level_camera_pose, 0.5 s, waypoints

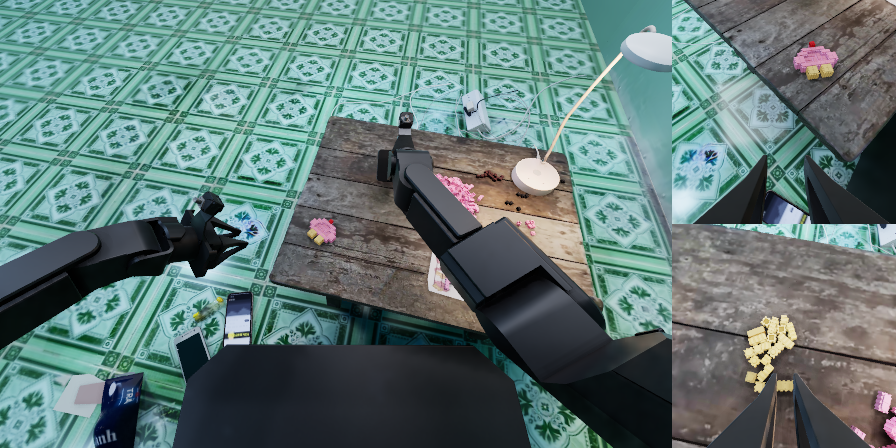R 140 549 473, 4 75 66, 100 0 -5, 12. L -188 507 257, 61 67 42, 57 0 -82, 28. Base. Camera 570, 0 87 50, 100 0 0
R535637368504575566600500495012 L453627314561567542557500418028 B500500500

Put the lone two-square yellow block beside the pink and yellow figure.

R532626365505573568600502491009 L453627314562567542557500418029
